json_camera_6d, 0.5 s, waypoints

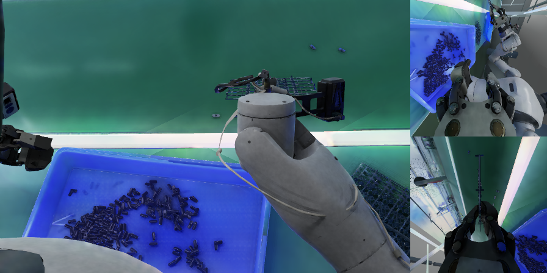R 120 -73 855, 16 -29 94, 5 96 28, 5. L -276 21 799, 98 12 16, 19 -52 -83, 28. Camera 858, -12 -53 -84
{"right": {"position": [0.120, -0.073, 0.855], "rotation": [0.985, 0.004, -0.170, 0.045, 0.958, 0.285], "gripper": 0.005}, "left": {"position": [-0.276, 0.021, 0.799], "rotation": [0.014, -0.844, 0.536, 0.194, -0.524, -0.829], "gripper": 0.028}}

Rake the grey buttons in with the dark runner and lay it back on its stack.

{"right": {"position": [0.239, -0.165, 0.889], "rotation": [0.982, 0.013, -0.187, 0.042, 0.956, 0.289], "gripper": 0.000}, "left": {"position": [-0.276, 0.021, 0.799], "rotation": [0.014, -0.844, 0.536, 0.194, -0.524, -0.829], "gripper": 0.028}}
